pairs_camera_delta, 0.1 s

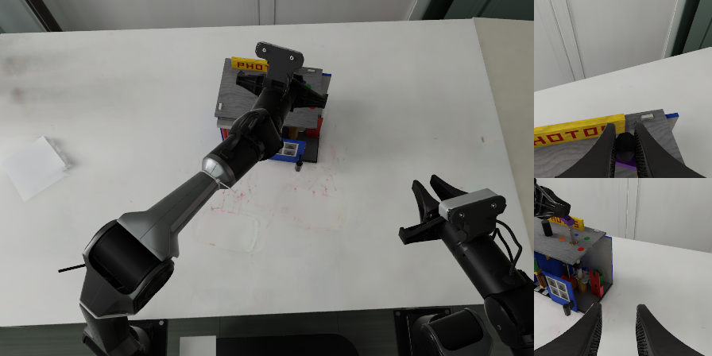R 258 14 693, -28 -70 66, 95 -28 12, 25. L 44 -200 816, 26 -61 75, 95 28 -9, 13. Camera 957, 1 -35 -94

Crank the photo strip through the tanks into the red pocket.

R: position x=+0 y=+0 z=+0 grip=+1 | L: position x=+3 y=+0 z=+9 rotation rx=-0.8 ry=-0.1 rz=+0.2 grip=-13
